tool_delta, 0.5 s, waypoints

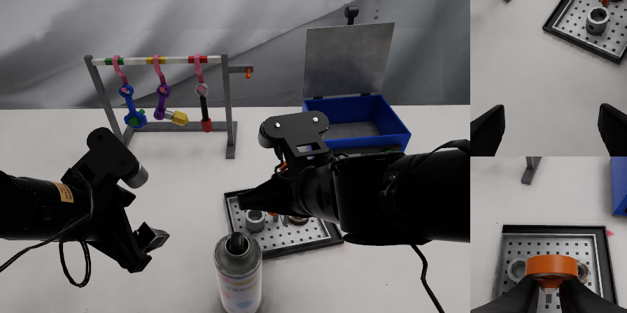R 60 352 305, -15 74 66, 98 2 20, 15. L -149 353 262, 34 79 51, 68 17 -71, 77. Camera 480, -3 68 73, 100 5 0

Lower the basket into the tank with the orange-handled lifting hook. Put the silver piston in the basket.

R500505516498498500485 L494511485489497491507
